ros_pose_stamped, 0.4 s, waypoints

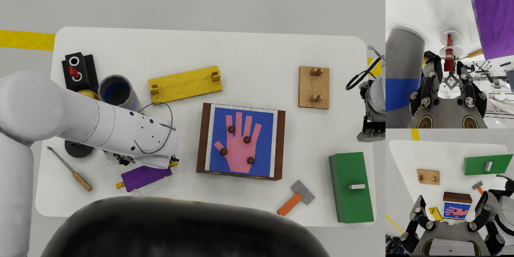R 415 -400 242, 2 -14 -99, -99 -10 0, 123. L 310 201 94, 6 48 -87, -99 13 0, 34. Camera 170 -9 1092, 20 2 -98, 8 -100 0
right_pose: {position: {x: 0.4150, y: -0.3999, z: 0.2422}, orientation: {x: 0.740, y: -0.669, z: 0.055, w: 0.047}}
right_gripper: {position: 0.1226}
left_pose: {position: {x: 0.3100, y: 0.2006, z: 0.0939}, orientation: {x: -0.639, y: 0.726, z: 0.166, w: 0.190}}
left_gripper: {position: 0.0338}

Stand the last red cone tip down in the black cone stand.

right_pose: {position: {x: 0.4153, y: -0.3998, z: 0.2422}, orientation: {x: 0.740, y: -0.669, z: 0.055, w: 0.047}}
left_pose: {position: {x: 0.3096, y: 0.2001, z: 0.0937}, orientation: {x: -0.639, y: 0.727, z: 0.166, w: 0.189}}
left_gripper: {position: 0.0236}
